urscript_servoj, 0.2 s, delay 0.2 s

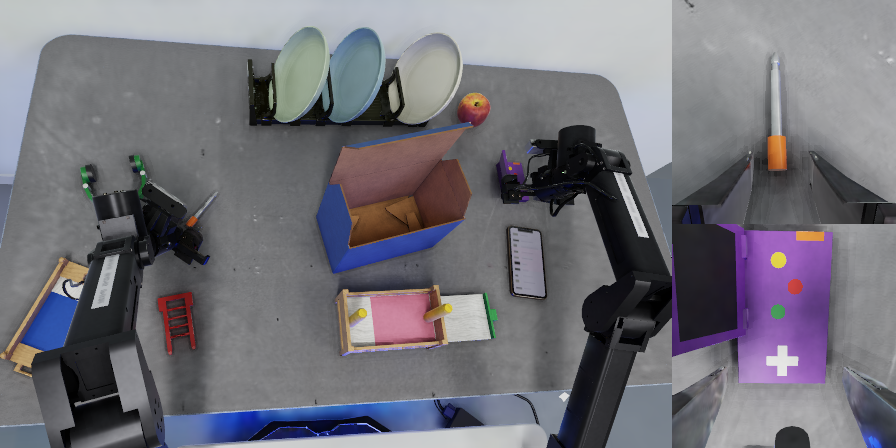R joints -8 145 133 -65 -3 -8, 536 -371 23, 21 0 -98, 1 -100 0, 75. L joints 14 114 69 -15 28 41, 458 325 19, 52 -37 -77, -57 -82 1, 35. Camera 145 206 860, 35 -18 -92, -5 -98 17
servoj([-0.1477, 2.5272, 2.3140, -1.1326, -0.0447, -0.1412]) # right
rq_move(42) # right
servoj([0.2390, 1.9894, 1.2003, -0.2705, 0.4910, 0.7183]) # left
rq_move(157) # left

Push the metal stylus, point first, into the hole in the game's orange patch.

servoj([-0.1426, 2.5364, 2.3053, -1.1088, -0.0443, -0.1371]) # right
rq_move(197) # right
servoj([0.2260, 2.0148, 1.2114, -0.2419, 0.4725, 0.7002]) # left
rq_move(255) # left
